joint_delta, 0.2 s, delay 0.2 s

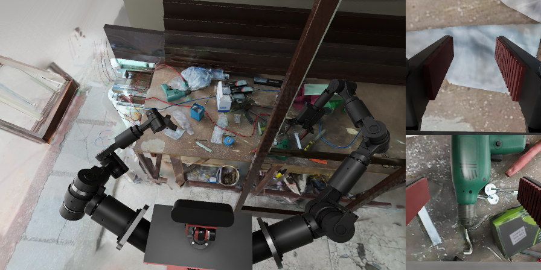R joints -147 -30 133 -54 143 94 -158, 534 -471 149, -23 21 -95, 23 96 15, 84. L joints 42 80 -66 -85 -29 96 -39, 577 244 36, 33 -10 -94, -26 -97 1, 42. Camera -127 1 1255, 48 3 -87, 9 -100 2

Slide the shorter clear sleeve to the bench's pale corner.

R500500500500500500500501 L541493496476509486503498
